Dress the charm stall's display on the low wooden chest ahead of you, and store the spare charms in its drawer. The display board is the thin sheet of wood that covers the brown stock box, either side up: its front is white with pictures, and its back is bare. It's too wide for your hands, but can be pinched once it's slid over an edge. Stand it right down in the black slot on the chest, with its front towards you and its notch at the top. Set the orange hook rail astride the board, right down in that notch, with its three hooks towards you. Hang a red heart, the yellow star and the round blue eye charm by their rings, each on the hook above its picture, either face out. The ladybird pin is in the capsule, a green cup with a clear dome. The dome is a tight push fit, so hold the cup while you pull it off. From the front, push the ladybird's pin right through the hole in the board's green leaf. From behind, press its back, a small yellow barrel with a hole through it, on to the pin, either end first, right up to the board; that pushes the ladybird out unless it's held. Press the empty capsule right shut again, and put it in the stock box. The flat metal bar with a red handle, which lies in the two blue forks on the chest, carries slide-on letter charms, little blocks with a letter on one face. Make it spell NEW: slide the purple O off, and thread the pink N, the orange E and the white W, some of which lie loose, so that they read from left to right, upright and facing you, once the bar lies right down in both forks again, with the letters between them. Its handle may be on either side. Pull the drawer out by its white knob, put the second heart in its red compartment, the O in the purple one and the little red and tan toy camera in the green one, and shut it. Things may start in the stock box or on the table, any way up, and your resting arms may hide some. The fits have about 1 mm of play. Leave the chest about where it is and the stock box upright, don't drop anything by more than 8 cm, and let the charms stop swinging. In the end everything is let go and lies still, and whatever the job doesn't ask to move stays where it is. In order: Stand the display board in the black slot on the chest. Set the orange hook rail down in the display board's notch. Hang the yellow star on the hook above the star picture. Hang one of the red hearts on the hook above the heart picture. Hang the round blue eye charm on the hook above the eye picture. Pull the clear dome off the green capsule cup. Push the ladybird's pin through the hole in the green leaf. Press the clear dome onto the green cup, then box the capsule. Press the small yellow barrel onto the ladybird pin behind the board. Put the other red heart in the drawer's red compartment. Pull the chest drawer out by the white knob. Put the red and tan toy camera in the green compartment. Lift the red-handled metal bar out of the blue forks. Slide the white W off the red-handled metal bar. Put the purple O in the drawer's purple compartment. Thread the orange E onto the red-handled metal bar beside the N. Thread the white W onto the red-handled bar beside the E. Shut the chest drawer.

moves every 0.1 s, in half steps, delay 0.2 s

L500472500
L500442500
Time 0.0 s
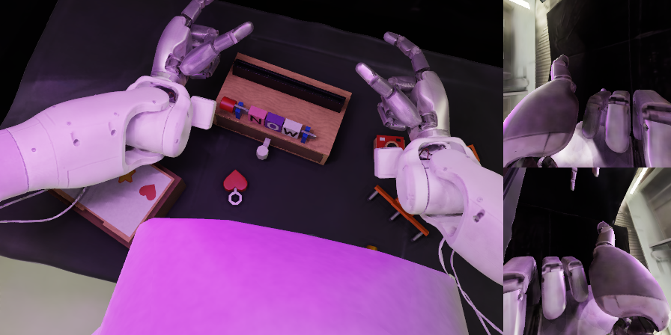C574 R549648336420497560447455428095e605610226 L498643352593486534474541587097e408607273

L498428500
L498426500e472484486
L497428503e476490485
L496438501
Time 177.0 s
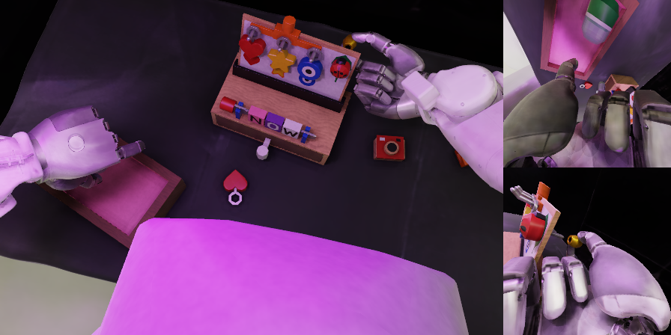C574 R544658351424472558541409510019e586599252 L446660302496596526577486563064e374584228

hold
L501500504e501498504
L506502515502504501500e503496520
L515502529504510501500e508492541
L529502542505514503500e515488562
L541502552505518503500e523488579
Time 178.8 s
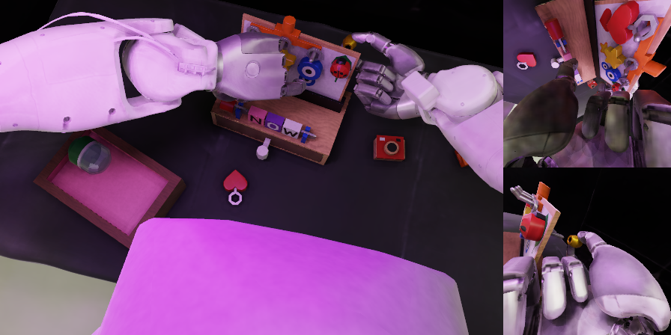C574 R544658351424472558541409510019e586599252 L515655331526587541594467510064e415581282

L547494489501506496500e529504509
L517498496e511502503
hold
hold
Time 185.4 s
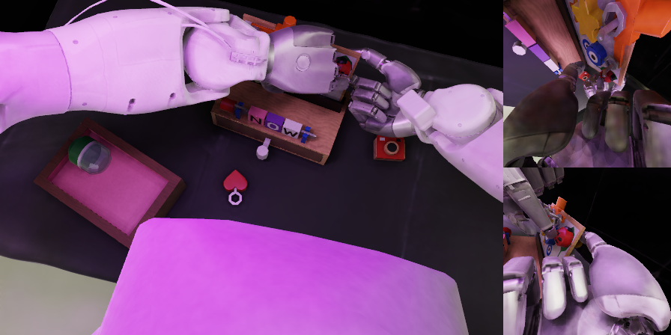C574 R541656342424472558541409511027e593591249 L528655333532586540593463505039e430580287

hold
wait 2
R507500502
R511502503
R509502504
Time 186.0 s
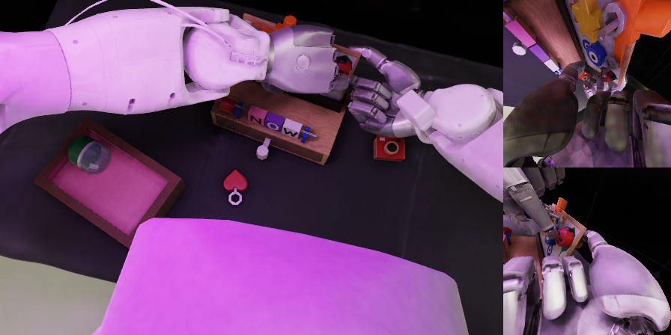C574 R541656342424472559541409510028e593591249 L528655333532586540593463505039e430580287

R509502504
R507502502
R507502502
R505500503
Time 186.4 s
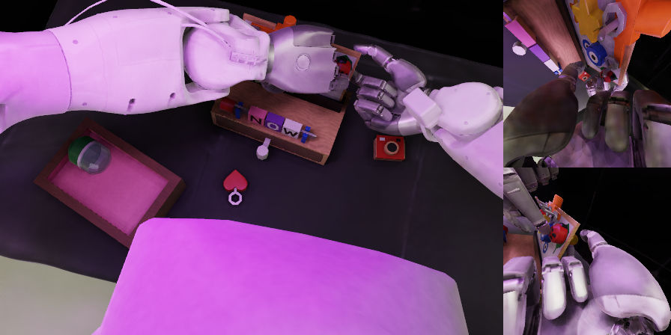C574 R543656343424472559541409510028e593592249 L528655333532586540593463505039e430580287

R505500503
R504500501
R504502501
R505502503
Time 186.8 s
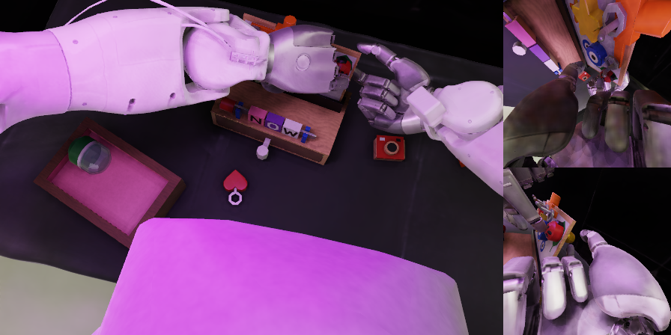C574 R545656344424472559541409510028e593593249 L528655333532586540593463505039e430580287

R504500501
R504500501
R505500503
R505502503
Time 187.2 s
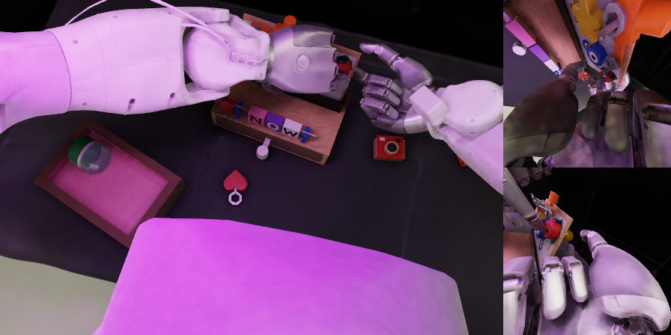C574 R546657344424472559541409510028e593593249 L528655333532586540593463505039e430580287

R504502501
R504500501
Re493494506
Re493494506
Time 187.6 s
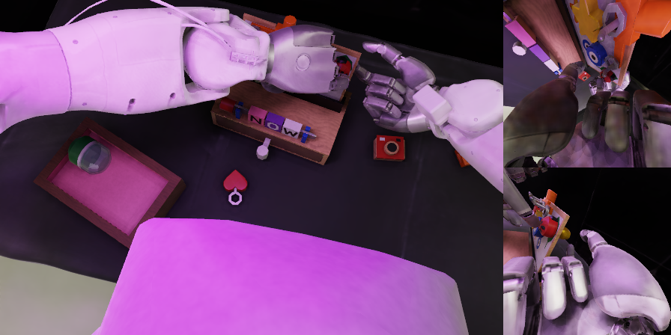C574 R547657345424472559541409510028e592594249 L528655333532586540593463505039e430580287

hold
hold
hold
L491484480500500500519
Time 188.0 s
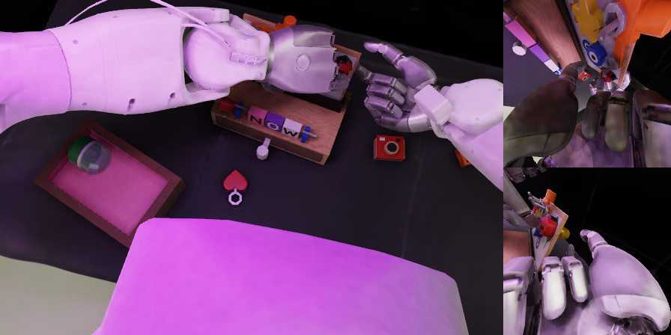C574 R548657345424472559541409510028e592593249 L528655333532586540593463505039e429579287

L482466459500500500519
L478452460500502500510
L478446468
L487468482
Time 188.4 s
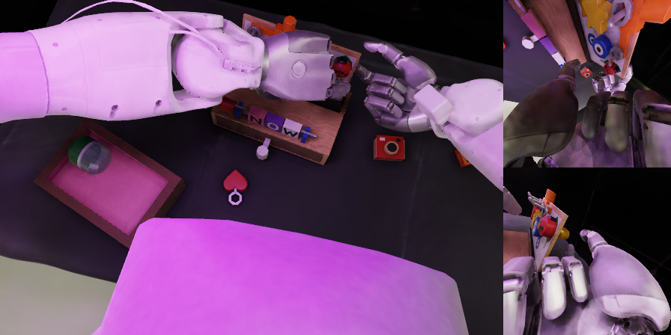C574 R548657345424472559541409510028e592593249 L526650328531586540593464505056e425576286

L497492495
hold
hold
hold
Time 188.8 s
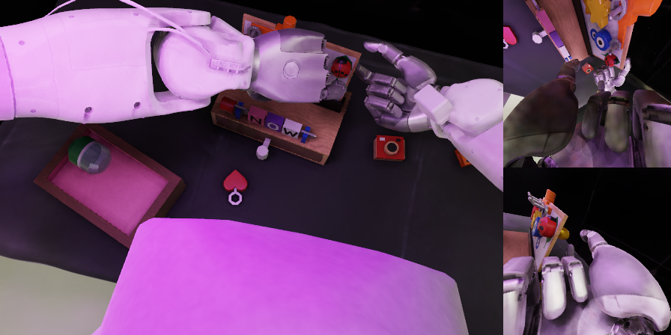C574 R548657345424472559541409510028e592593249 L523645325532586540593464505056e420573284

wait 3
L488526486497502505500e500502500
L451590450489506521500e500504500
L404648412478510538500e500504500
L373664391473512548500e500504502
L371638394475510543500e500504500
L413582429484508527500e500502500
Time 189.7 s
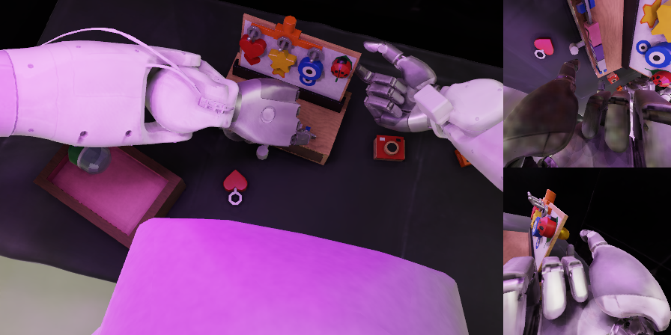C574 R548657345424472559541409510028e592593249 L504672308511596525599489502056e420573284

L464530472492504510500e500502500
L495504495
hold
hold
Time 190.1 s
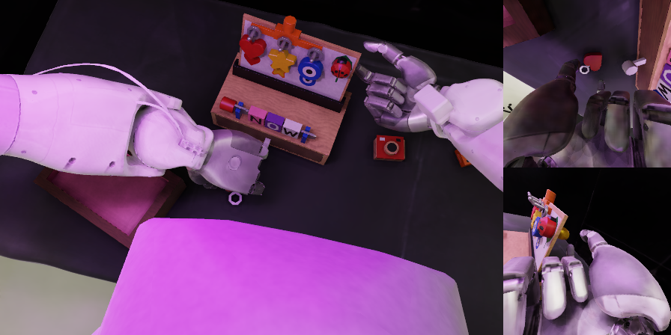C574 R548657345424472559541409510028e592593249 L493682299500598518600500499056e420574284

hold
L500506502
L500512502
L500514502
L500512502
L500512502502498500500
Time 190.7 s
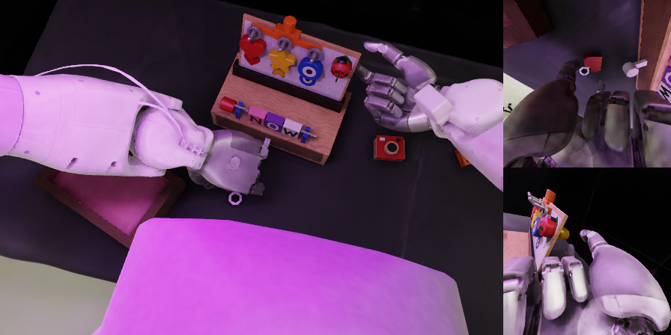C574 R548657345424472559541409510028e592593249 L493684299500598518600500499056e421575284

L500510502e518494506
L500508500e520492505
L500506502
L500508502
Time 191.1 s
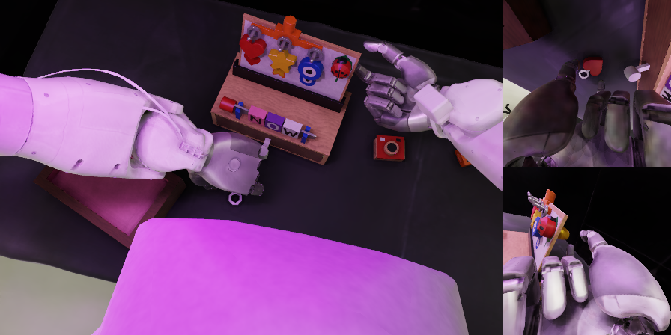C574 R548657345424472559541409510028e592593249 L493686300500598518600500500057e423576285

L500508502
L500506500
L500506500
L500506502e515496504
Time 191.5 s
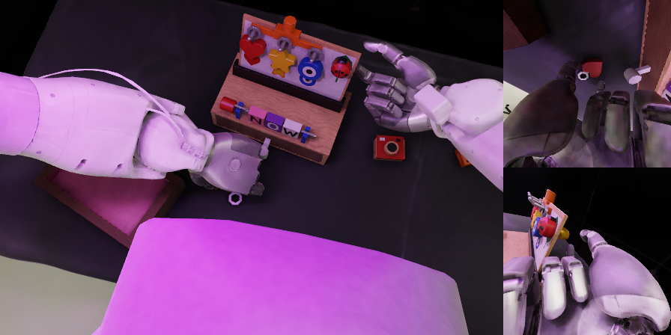C574 R548657345424472559541409510028e592593249 L493688300500598518600500500057e424576285

L500506502e517494504
L500506502
L500506500
L500506500
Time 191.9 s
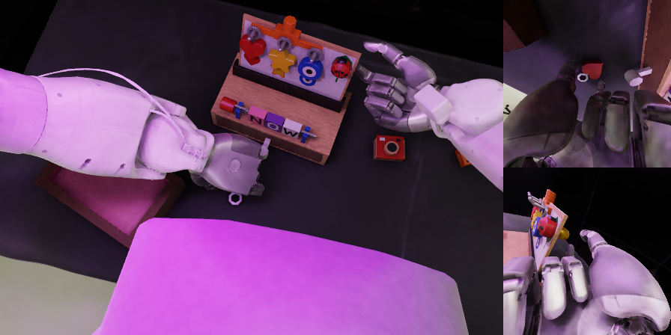C574 R548657345424472559541409510028e592593249 L493689300500598518600500500057e426576286

L500508502
L500506502
hold
Le509494502
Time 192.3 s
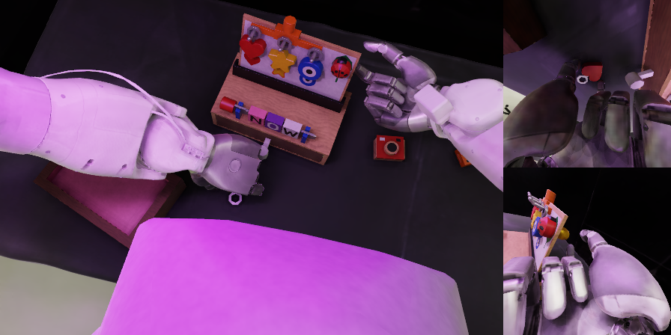C574 R548657345424472559541409510028e592593249 L493691300500598518600500500057e427577286

Le509494502
hold
hold
hold
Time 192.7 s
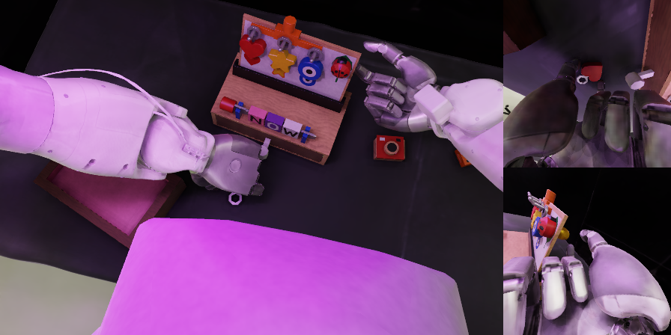C574 R548657345424472559541409510028e592593249 L493691300500598518600500500057e428576286

L500500500500498500460
L502500500500498500460
L500500498500500500463
L500500500500500500463
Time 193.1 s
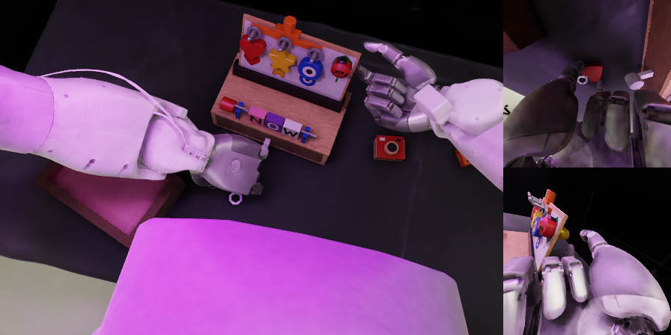C574 R548657345424472559541409510028e592593249 L493691301500598519600500500041e428576286

L500500500500500500463
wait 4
R517484486 L500472500
R535468473 L498444500
R546460470 L479436507
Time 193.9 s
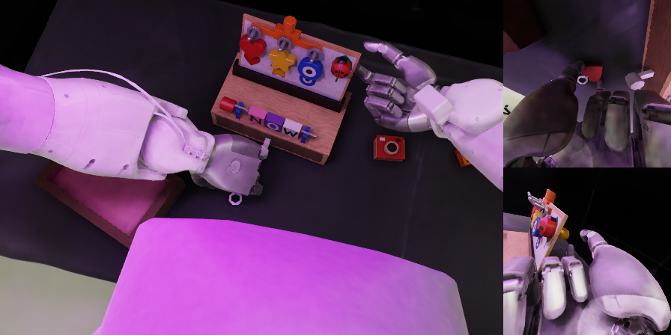C574 R548656344424472558541410511028e593592249 L493690300500598518600500500041e427575286

R544462469 L464438511
R544462471 L458444512
R544462469 L455450511
R527478483 L473474507
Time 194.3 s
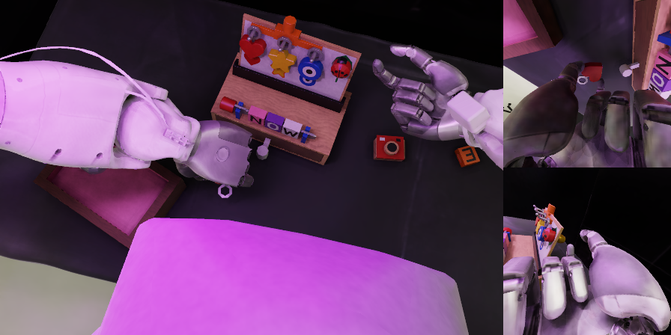C574 R558647337424472558541410511028e601584242 L487675302500598518600500500041e420566282

R507496496 L495494503
hold
hold
hold
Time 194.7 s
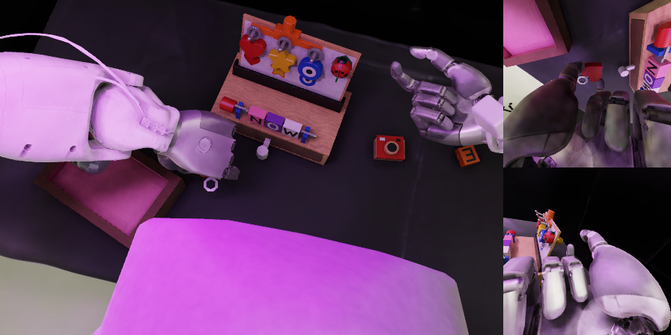C574 R561644334424472558541410510028e605581238 L484672302500598519600500500041e415562280

hold
R497508497497502503500e501504498
R484524483490508509500e508514490
R465544465483514516500e516526480
R452558446475518523500e520536471
R440562430469520526500e524540461
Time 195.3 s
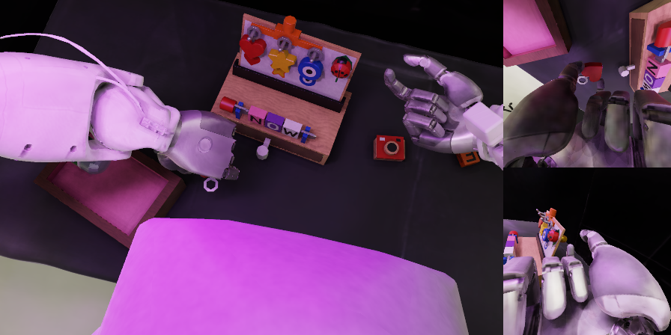C574 R558648332428472563546412513028e606583237 L484672302500598518600500500041e415562280

R435554419465520525500e524542455
R433544411464518523500e523538449
R436530413467514518500e521534450
R440518414469510516500e517528451
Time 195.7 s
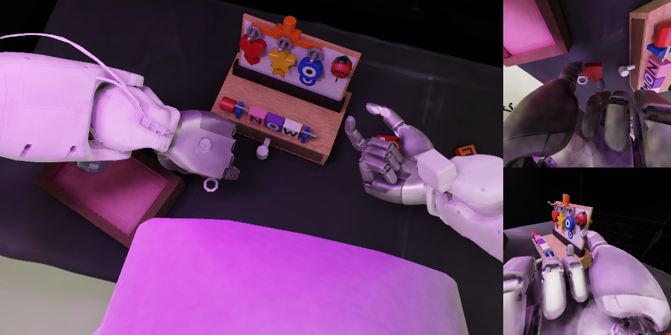C574 R542661313445478580566429526028e611592227 L484672302500598518600500500041e415562280

R453508425474508511500e514520457
R465502443481504507500e510512467
R481500465488502503500e505506480
R495500489e502502491
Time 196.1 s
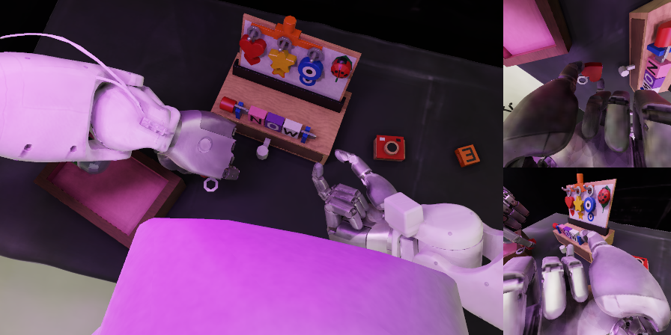C574 R531663297450490586573441535028e614597219 L484672302500598518600500500041e415562280

hold
hold
hold
hold
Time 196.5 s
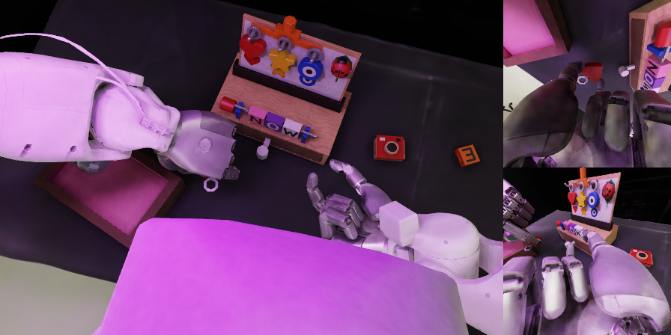C574 R530663296451492587573442536028e614599217 L484672302500598518600500500041e415562280

R493512504495502505500e496510507
R473540517479504515500e481536523
R447566529462508528500e461566536
R425576531450512541500e445588538
R414572525448516550500e435594528
R422556517456516548500e439582513
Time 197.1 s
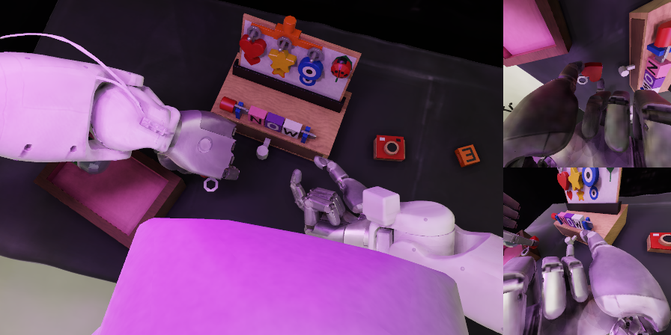C574 R523674301456503590583462542028e609607222 L484672302500598518600500500041e415562280

R449532508471512534500e458554504
R480512503489504513500e484520500
R496502501
hold
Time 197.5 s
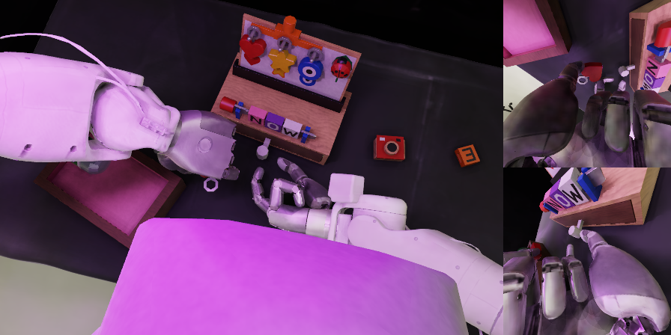C574 R511684304462516591592499538028e598622225 L484672302500598518600500500041e415562280

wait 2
R495500505500500500507
R495500512500500500507
R495502514
R495502512
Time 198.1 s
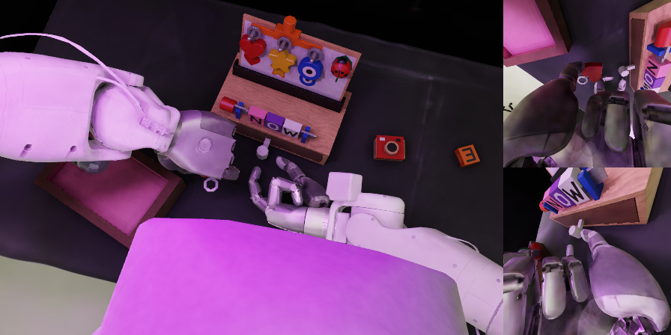C574 R510684305462517591592499538034e597623226 L484672302500598518600500500041e415562280

R494500510
R496500509
R498502509
R498502509
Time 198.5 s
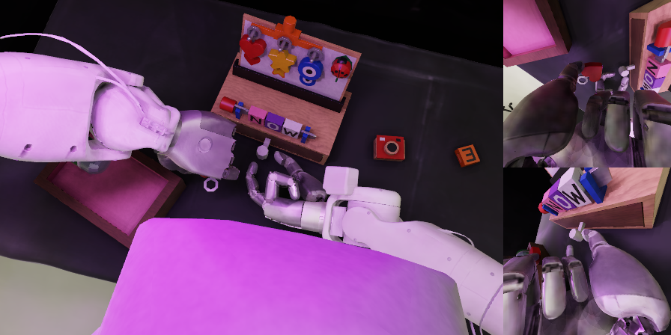C574 R509684307462517591592499538034e596623227 L484672302500598518600500500041e415562280

R496500507
R496500507
R498500507
R498500507
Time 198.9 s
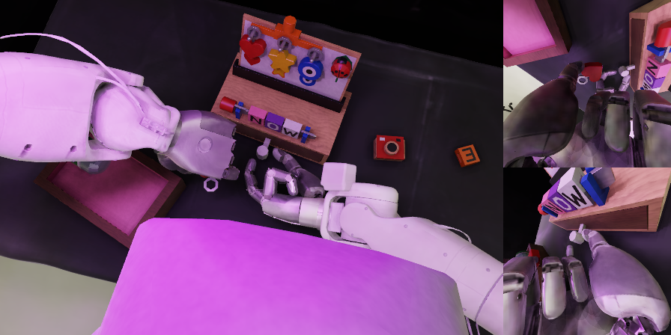C574 R508685309462517591592499538034e595623228 L484672302500598518600500500041e415562280

R498500507
R498500507
R498500507
R497500505
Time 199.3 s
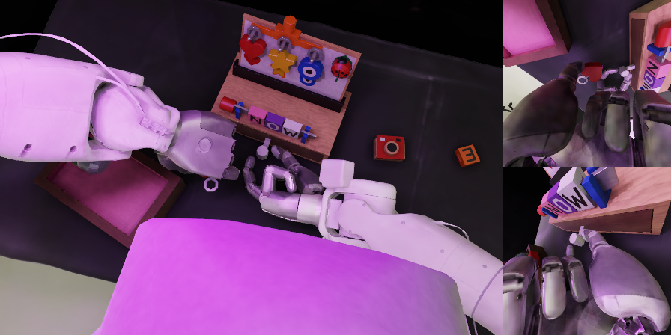C574 R508685310462517591592499538034e594624229 L484672302500598518600500500041e415562280

R497500505
R498500507
R498500507
hold
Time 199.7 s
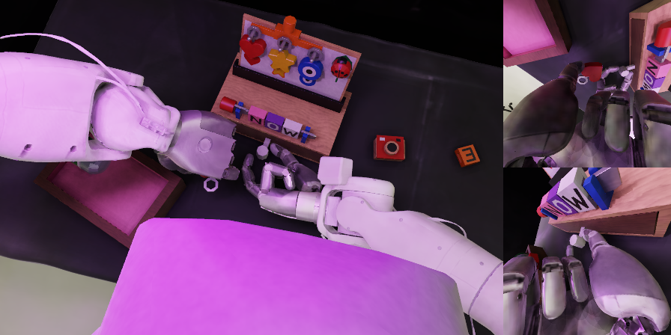C574 R507685312462517591592499538034e593624230 L484672302500598518600500500041e415562280

hold
hold
hold
R500500500500500500465
R500500500500500500465
